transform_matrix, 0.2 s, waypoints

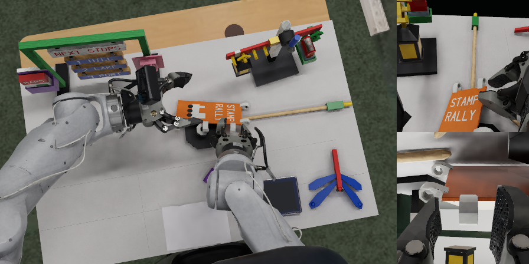R 410 -88 59, 61 -16 -78, 23 97 -2, 37. L 459 -7 202, 3 -100 -9, -100 -4 4, 82. Camera 225 27 1186, 17 -3 -99, -17 -98 0
right matrix: -0.759 0.228 0.610 0.410 0.163 0.973 -0.161 -0.088 -0.631 -0.023 -0.776 0.059; gripper: 0.037
left matrix: 0.043 -0.998 0.034 0.459 -0.088 -0.038 -0.995 -0.007 0.995 0.040 -0.089 0.202; gripper: 0.082

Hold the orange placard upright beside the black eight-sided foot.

right matrix: -0.762 0.237 0.603 0.409 0.176 0.971 -0.160 -0.087 -0.623 -0.016 -0.782 0.056; gripper: 0.036
left matrix: 0.043 -0.998 0.035 0.459 -0.088 -0.038 -0.995 -0.007 0.995 0.040 -0.089 0.202; gripper: 0.081
